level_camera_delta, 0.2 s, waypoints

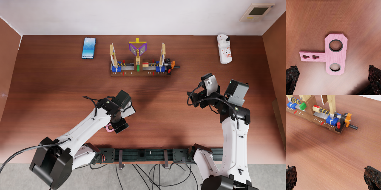R 246 693 256, -43 64 63, 86 8 51, 79. L -131 824 138, -3 100 0, 53 2 -85, 87. Camera 903, 0 95 31, 100 0 0

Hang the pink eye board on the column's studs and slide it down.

R500500500500500500499 L501501498499500497501
